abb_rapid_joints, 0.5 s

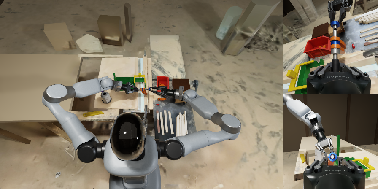R joints -141 -19 81 99 84 19 -46, 480 -141 204, 30 95 -12, 95 -30 0, 26. L joints 128 52 -71 -99 -70 -8 24, 515 -37 138, 19 -78 -59, -93 6 -37, 20. Camera -161 -40 1215, 51 -2 -86, -2 -100 2
T_ROB_R: MoveAbsJ [-140.6,-18.6,81.3,99.3,84.5,19.5,-45.7], vmax, fine, tool0;
T_ROB_R: g_MoveTo 26.2;
T_ROB_L: MoveAbsJ [127.8,52.2,-71.1,-98.6,-69.6,-8.2,24.0], vmax, fine, tool0;
T_ROB_L: g_MoveTo 20.0;

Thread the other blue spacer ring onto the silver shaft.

T_ROB_R: MoveAbsJ [-143.7,-23.8,81.2,99.4,84.3,22.3,-40.4], vmax, fine, tool0;
T_ROB_R: g_MoveTo 41.9;
T_ROB_L: MoveAbsJ [127.8,52.2,-71.1,-98.7,-69.6,-8.2,24.1], vmax, fine, tool0;
T_ROB_L: g_MoveTo 0.0;
